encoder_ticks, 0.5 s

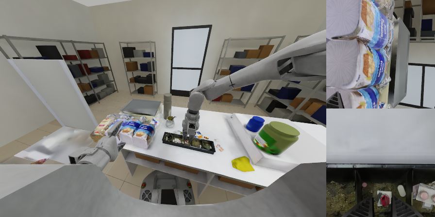R joints 25 -39 -134 -106 -1 14 55, 196 -144 31, -1 0 -100, 26 97 0, 22. L joints 153 -18 -12 -163 -97 21 25, 121 251 187, 93 -1 -36, 36 1 93, 119. Base. Camera -227 25 568, 84 0 -54, 0 -100 -1
2337,1607,518,842,2035,2204,2670,22,3790,1842,1910,188,940,2290,2335,119,0,0,2048

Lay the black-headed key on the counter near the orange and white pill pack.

2375,1650,563,861,2075,2265,2710,33,3790,1842,1910,188,940,2290,2335,119,0,0,2048
